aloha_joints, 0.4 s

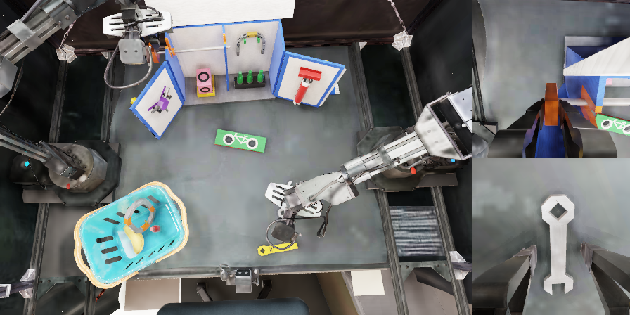R joints 20 12 29 -1 47 -44, -116 -138 14, 0 1 -100, 43 90 1, 41. L joints 49 1 0 0 88 134, 274 216 222, 0 0 -100, 4 -100 0, 14. Camera -182 14 814, 25 -1 -97, -5 -100 -1
[0.854, 0.019, 0.002, -0.001, 1.542, 2.333, 0.21, 0.355, 0.214, 0.510, -0.017, 0.824, -0.770, 0.64]

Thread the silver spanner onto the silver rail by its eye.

[0.854, 0.019, 0.002, -0.001, 1.542, 2.333, 0.04, 0.350, 0.213, 0.518, -0.018, 0.827, -0.772, 0.65]
